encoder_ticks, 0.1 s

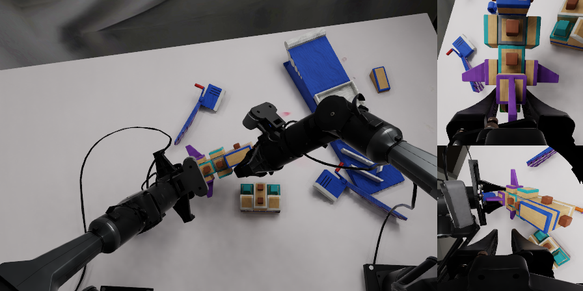R joints 26 91 -61 53 54 -36, 245 -5 183, -4 72 -69, 54 -56 -63, 20. L joints -29 85 -31 42 6 1, 274 124 95, 55 -31 -78, -83 -29 -48, 31. Camera -4 -1 843, 42 6 -91, -8 -99 -10
2349,3083,1359,2648,2663,1642,20,1717,3011,1697,2525,2113,2065,31

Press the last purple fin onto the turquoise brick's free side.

2348,3070,1348,2639,2673,1649,20,1703,3033,1684,2403,2196,2070,0
